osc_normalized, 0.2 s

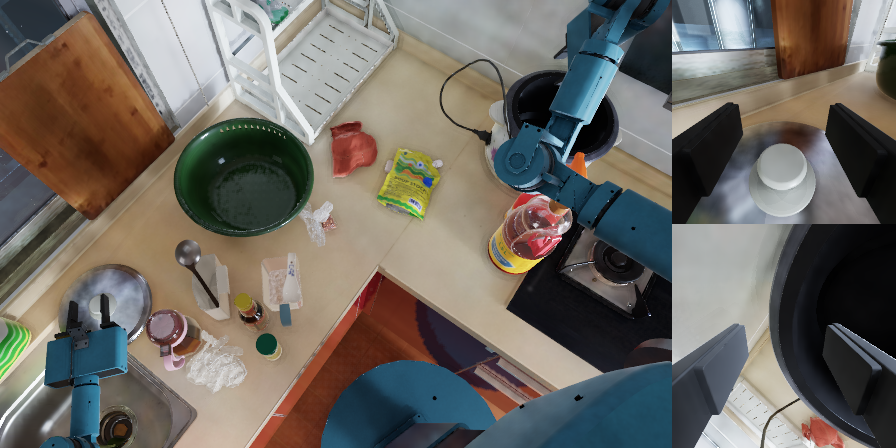R 518 -669 238, 32 -20 -93, -78 50 -38, 50. L 685 437 85, 92 -36 -14, -36 -93 0, 56. Camera 207 139 1074, 32 -22 -92, -56 -83 0

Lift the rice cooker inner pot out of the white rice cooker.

[0.042, -0.030, -0.151, 0.000, 0.000, 0.000, -0.38, 0.000, 0.000, 0.000, 0.000, 0.000, 0.000, -0.56]
